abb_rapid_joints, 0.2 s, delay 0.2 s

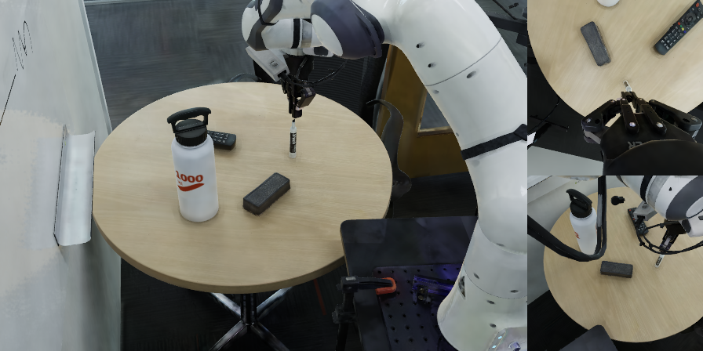R joints -34 43 -37 -101 34 132 68, 597 261 154, -3 1 -100, 91 41 -2, 18. Camera -588 398 1010, 74 -4 -67, -6 -100 -1
MoveAbsJ [-34.3,43.2,-36.8,-100.7,34.2,131.7,67.6], vmax, fine, tool0;
g_MoveTo 17.6;

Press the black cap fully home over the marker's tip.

MoveAbsJ [-34.6,45.5,-36.6,-98.5,34.2,133.1,69.4], vmax, fine, tool0;
g_MoveTo 0.0;
